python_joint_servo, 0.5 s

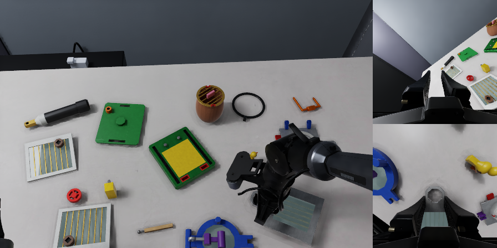R joints 30 104 -51 2 40 -37, 269 -183 24, 1 0 -100, 85 -53 1, 42. L joints -13 16 -12 41 12 1, 202 317 237, 99 8 -13, -3 -74 -67, 24. Camera -8 16 719, 59 -4 -81, -6 -100 0
right.servo_j([0.527, 1.816, -0.888, 0.039, 0.707, -0.652])
right.gripper.move(0.042)
left.servo_j([-0.222, 0.286, -0.201, 0.708, 0.207, 0.026])
left.gripper.move(0.024)

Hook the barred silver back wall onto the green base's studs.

right.servo_j([0.622, 1.634, -0.821, -0.060, 0.727, -0.749])
right.gripper.move(0.000)
left.servo_j([-0.301, 0.492, -0.366, 0.838, 0.034, 0.162])
left.gripper.move(0.023)
